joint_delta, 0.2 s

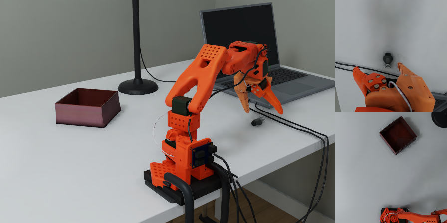R joints 75 53 -56 81 -86, 71 -295 35, 5 -20 -98, 96 26 0, 74. Camera -509 399 382, 74 -56 -37, -61 -79 0

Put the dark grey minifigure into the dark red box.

R500534481495500474
